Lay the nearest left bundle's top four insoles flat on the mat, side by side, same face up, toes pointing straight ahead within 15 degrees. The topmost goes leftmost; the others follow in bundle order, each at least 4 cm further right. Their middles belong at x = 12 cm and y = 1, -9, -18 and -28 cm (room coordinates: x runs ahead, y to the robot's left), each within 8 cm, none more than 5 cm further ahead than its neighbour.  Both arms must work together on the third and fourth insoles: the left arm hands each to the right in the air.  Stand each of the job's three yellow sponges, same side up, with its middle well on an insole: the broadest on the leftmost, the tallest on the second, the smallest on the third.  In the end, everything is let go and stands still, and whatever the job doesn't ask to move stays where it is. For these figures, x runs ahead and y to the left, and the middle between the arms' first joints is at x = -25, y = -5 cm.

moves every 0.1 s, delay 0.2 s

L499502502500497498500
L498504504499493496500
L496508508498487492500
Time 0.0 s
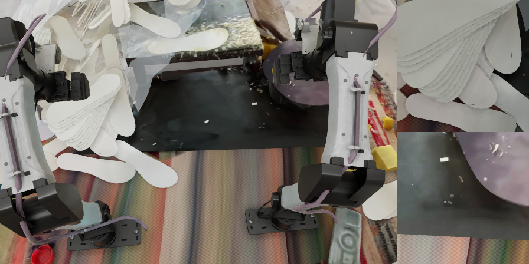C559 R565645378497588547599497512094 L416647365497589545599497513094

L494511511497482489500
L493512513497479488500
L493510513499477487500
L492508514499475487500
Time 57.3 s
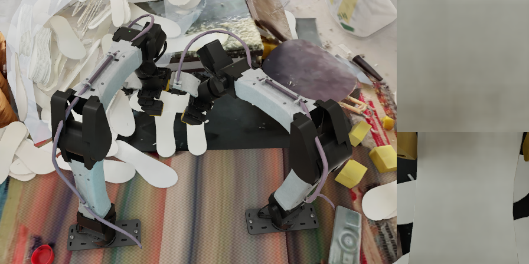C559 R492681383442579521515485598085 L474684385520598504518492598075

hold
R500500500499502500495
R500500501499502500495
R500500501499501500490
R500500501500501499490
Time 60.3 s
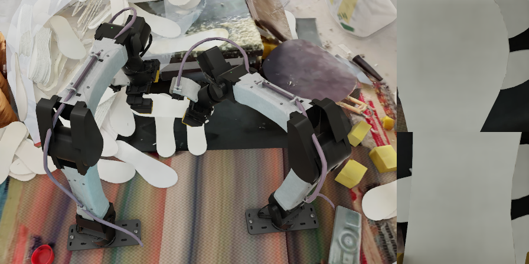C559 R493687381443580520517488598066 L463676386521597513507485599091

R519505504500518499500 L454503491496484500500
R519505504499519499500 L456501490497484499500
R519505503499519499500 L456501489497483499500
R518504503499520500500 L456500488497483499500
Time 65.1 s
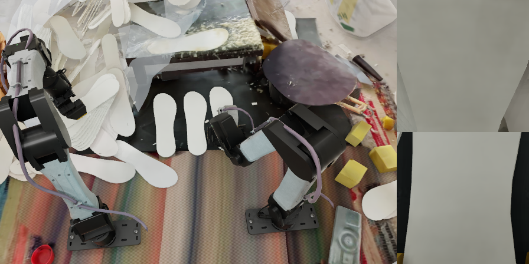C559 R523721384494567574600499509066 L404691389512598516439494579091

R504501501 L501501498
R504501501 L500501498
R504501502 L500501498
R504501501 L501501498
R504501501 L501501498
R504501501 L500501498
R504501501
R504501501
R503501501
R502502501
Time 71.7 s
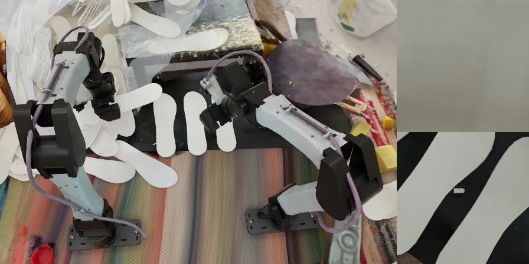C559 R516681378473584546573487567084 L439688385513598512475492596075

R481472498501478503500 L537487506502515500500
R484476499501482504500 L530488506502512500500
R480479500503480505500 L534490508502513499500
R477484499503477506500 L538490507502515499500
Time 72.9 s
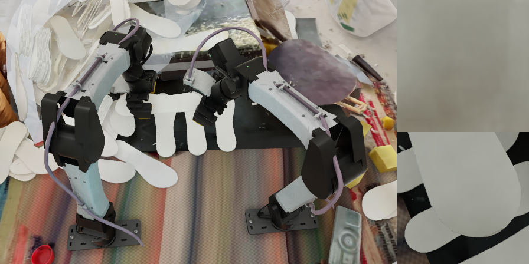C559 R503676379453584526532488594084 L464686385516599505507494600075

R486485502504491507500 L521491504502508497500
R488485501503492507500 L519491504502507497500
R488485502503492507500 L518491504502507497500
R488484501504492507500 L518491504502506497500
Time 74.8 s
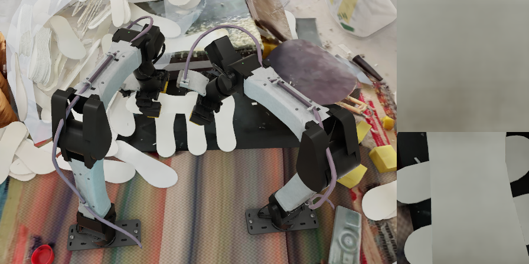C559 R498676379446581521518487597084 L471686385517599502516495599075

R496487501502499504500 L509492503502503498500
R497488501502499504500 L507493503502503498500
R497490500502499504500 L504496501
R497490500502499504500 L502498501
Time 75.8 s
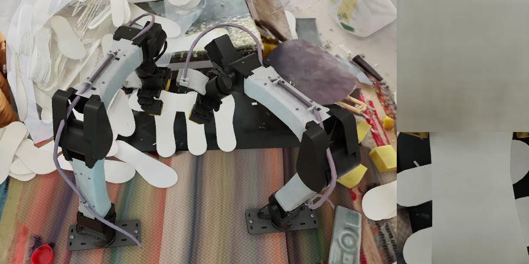C559 R498675380445581521518486597084 L473684386519598504519493598075

R498492500501500503500
R499493500
R500495500
R500495500
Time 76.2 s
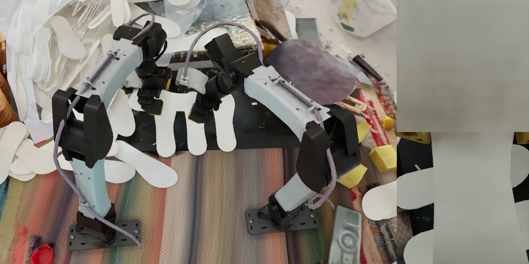C559 R497674380444580521517487598084 L473684386519598504519493598075

R496501503501499501500
R492506506
R492507506
R492511505500498500500
R492510503
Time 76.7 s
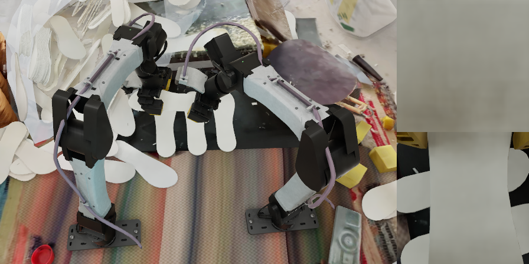C559 R496675381443579521517486598084 L473684386519598504519493598075

R492510503
R492510502499498500500
R494509500
R493509500
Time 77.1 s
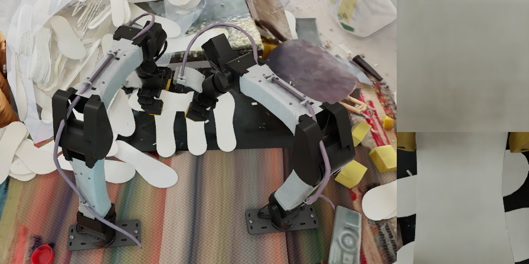C559 R495677383443579521517486598084 L473684386519598504519493598075

R493508501500498500500
R493509501
R494508499
R495504498
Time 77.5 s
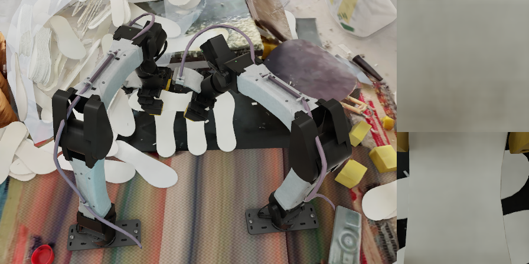C559 R494679384443579520516486598084 L473684386519598504519493598075

R495502498
R495502498
R495502498
R495502497
R495502497
R497502497
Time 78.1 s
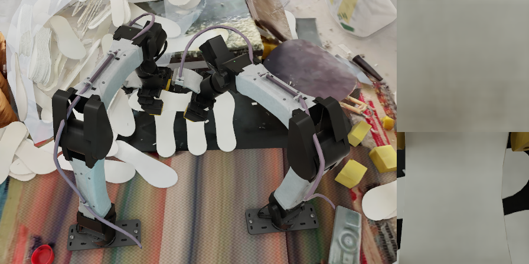C559 R493680385443579520516486598084 L473684386519598504519493598075

R498502498
R498502498
R498502498
R498502498
R498502498
R498502498
R499503499
R500503499
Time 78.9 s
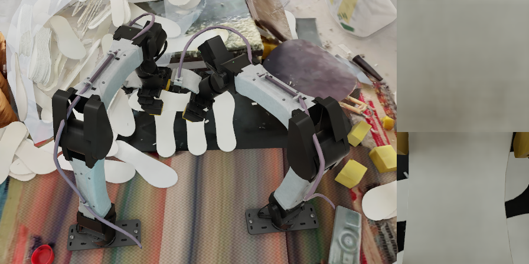C559 R492680384442579520515486598084 L473684386519598504519493598075

R501502499
R501502499
R501502499
R501502499
R501502499
R501502499
R501502499
R501502499
R501502499
R501502499499499500495
R501502499499499500495
R501502499499500500490
R501502500500500500490
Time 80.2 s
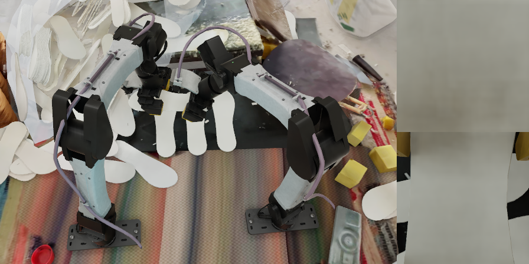C559 R492680384442579520514486598080 L473684386519598504519493598075

R501502500500500500490
R502502500499500500490
R502503500499500499490
R502503499499500499490
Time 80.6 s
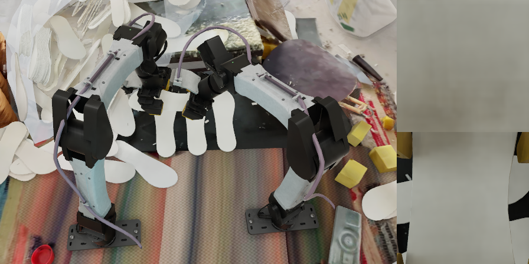C559 R492680384441579519514486598067 L473684386519598504519493598075

R501503499499500499490
R502502500499501499490
R502503500499501499495
R502502500499501499495
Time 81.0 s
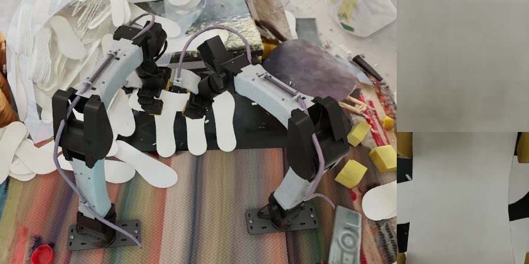C559 R492680384441579519514486598065 L473684386519598504519493598075

R502502500499501499495
R502502500499501499505
R502502500
R502502500
R502502500
R502502500
R502502500
R501502500
R501502500
R501502500
R501502500
R501502500
R501502500
R501502500
R501502500
hold
R501502500
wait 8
L500500499500500500520
L500500499500500500520
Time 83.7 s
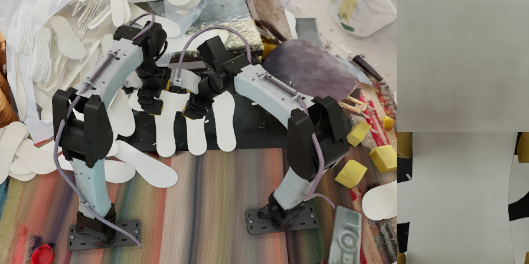C559 R492680384442579519514486598065 L473684386519598503519493598075

L500500499500500500512
R499495500502499502500
R498494500502499502500
R498494500502499502500
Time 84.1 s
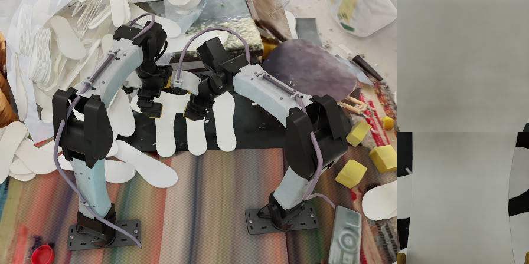C559 R493682384444581518515488598065 L473684386519598503519493598093

R498493500502499502500 L499489497503500499500
R498493501502499502500 L498478496507500498500
R504502501502500502500 L489468492511506500500
R510511502502501502500 L479461488515511501500
R509510500 L481470490512510502500
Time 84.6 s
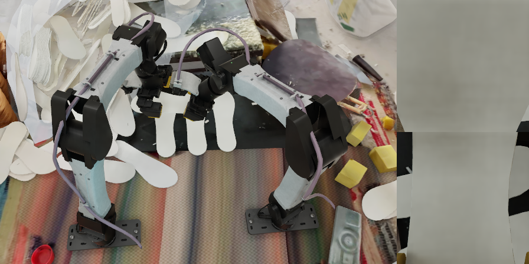C559 R493683384444581518515488598065 L473680385520598507520489597093

R518505502502507502500 L474479490510513505500
R524501503503514502500 L467486490509517508500
R532500502502521501500 L460486488510520511500
R533497503502525501500 L458481487512522512500
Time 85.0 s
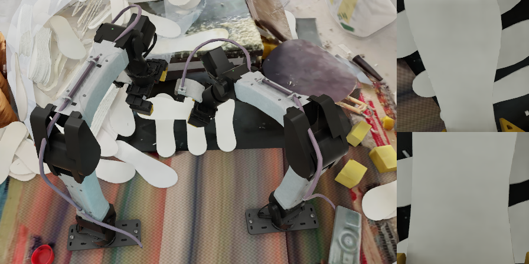C559 R498691382447582519520491597065 L468672381521597515533479592093

R533497505503526502500 L459479486512523513500
R534499505503527502500 L459481486511524514500
R535500505503528503500 L459483486510524514500
R535500505504528503500 L459484486510524515500
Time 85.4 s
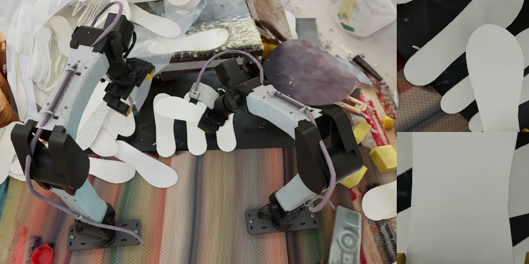C559 R509695381454583531544491590065 L456665378517596523553472580093

R535499505504528504500 L460483486510524515500
R535500505505528505500 L460483485509524516500
R535500505506528506500 L460483485508524517500
R535501504506527506500 L461484485508525517500
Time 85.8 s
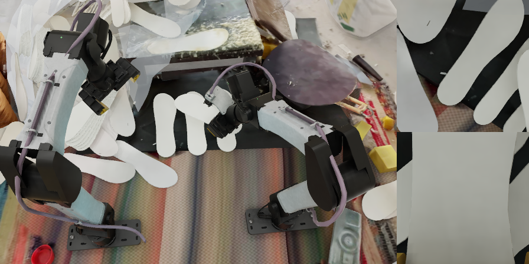C559 R520699380463582543567491574065 L444660374512595530572471564093

R536501504506527507500 L461484485508525517500
R536501505507527508500 L461484484507525517500
R535503505508527509500 L463484484507525518500
R534505505508526509500 L464483485506525518500
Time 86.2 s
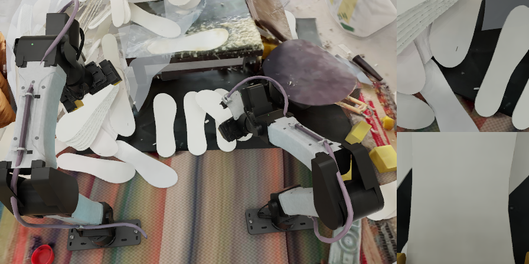C559 R531703379472579555584492553065 L431654371505593536587478544093

R533512508508525508500 L466483485506524517500
R530517511508523506500 L470482487506523516500
R524517510505518504500 L478482491506520513500
R519520508502515502500 L489485495505514509500
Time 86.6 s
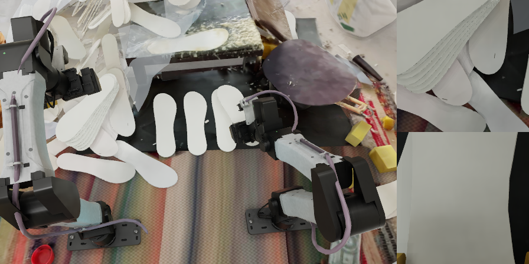C559 R541708381482571568596496529065 L419651366498592540596491525093

R515516510503512502500 L496487498505509505500
R513514510503510501500 L498489499504505503500
R512512508502508500500 L498490499504503502500
R510508507502507500500 L498490499504501502500
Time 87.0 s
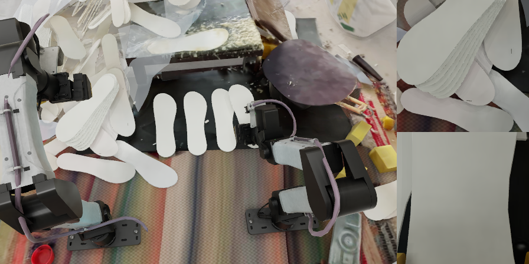C559 R545716383489570571598498517065 L417650365498591541599496514093

R508505507503506500500 L498490499504500501500
R508503507503505500500 L498490499504500501500
R508503506503505500500 L498490499504500501500
R508503506503505500500 L498490499504500501500
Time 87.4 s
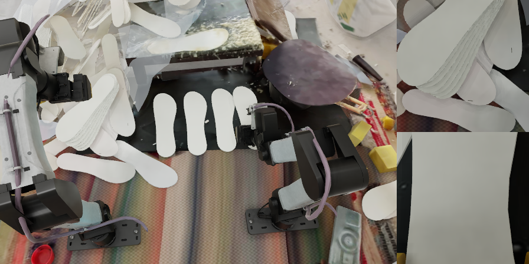C559 R547720384492570571599498513065 L417650365498591541599497513093

R507503507503505500500 L498490499504500501500
R506500505502504500500 L498490499504500501500
R506500503 L499491500504500501500
R505500502 L499494500
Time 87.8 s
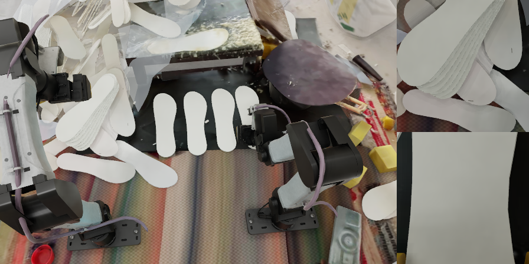C559 R548721385494568573600498510065 L416649365497590543599497513093

R505500501 L499497501
R505500501 L499498502
R505500501 L499499502
R505500501 L499499502
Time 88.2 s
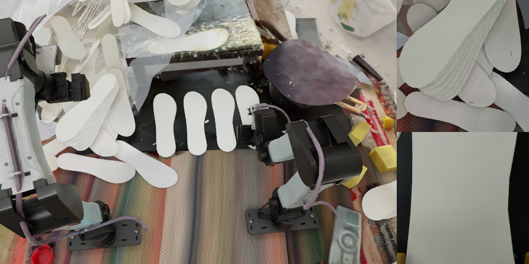C559 R548721385494568573600498509065 L416647365497590544599497512093

R505500501
R504500501
R503500501
R502500501 L499499502
R502500501
R502500501
R502500501
R502500501
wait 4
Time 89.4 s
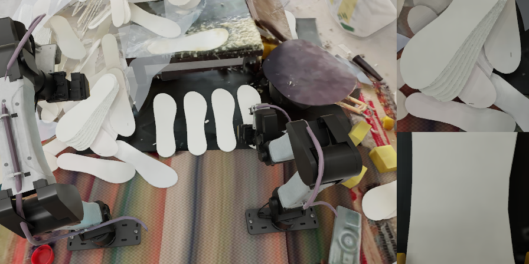C559 R549721386495568573600498508065 L416647365497589545599497512093

R501500500500500500516
R500500500501500500516
R500500500500499500509
hold
R498500499
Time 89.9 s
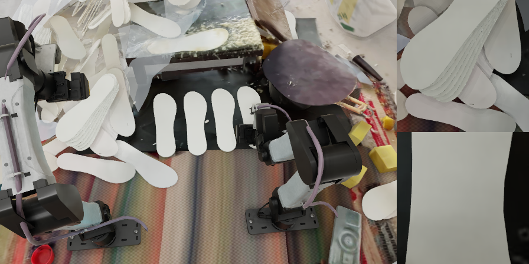C559 R549721386496568574600498507080 L416647365497589545599497512093

R497500499
R497489502504498501500
R496478505508498502500
R500457506513500504500
R502438507518501506500
R512446497513503507500
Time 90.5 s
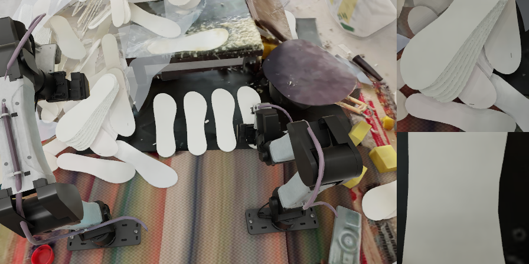C559 R550718386497566575600498505080 L416647365497589545599497512093

R520465486504504507500
R523479479497505507500
R510482488500500506500
R508478491502500506500
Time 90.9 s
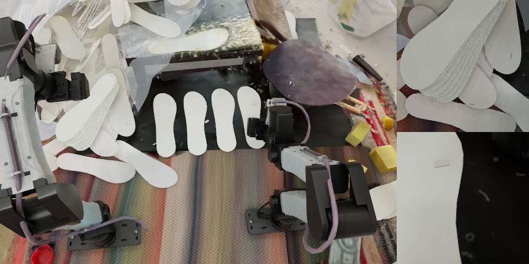C559 R560708380504565576600502493080 L416647365497589545599497512093

R512479487499501506500
R519475485499503506500
R510469499505499504500
R511468499505498503500
